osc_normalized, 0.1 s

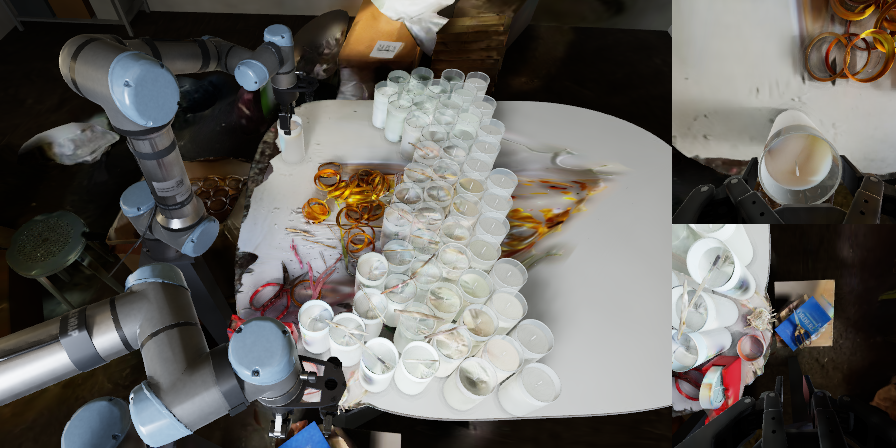R 362 -283 262, 0 0 -100, -21 -98 0, 26. L 398 585 141, 0 0 -100, -20 -98 0, 88. Camera 428 -445 1040, 7 57 -82, 99 -12 0

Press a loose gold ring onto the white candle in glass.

[0.000, 0.000, 0.000, 0.000, 0.000, 0.000, 0.39, 0.008, -0.005, 0.067, 0.000, 0.000, 0.000, -1.00]
